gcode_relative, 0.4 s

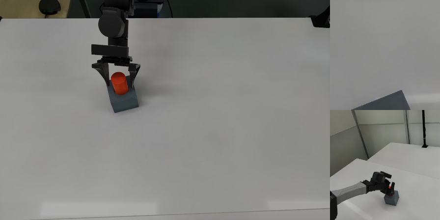R 539 -51 108, 74 -7 -67, -9 -100 0, 74. Camera 931 72 747, -42 3 -91, 1 100 3

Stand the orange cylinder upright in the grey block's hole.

G91 G1 X-36.5 Y3.0 Z28.1 A0.2 B0.3 C0.1 S74.0
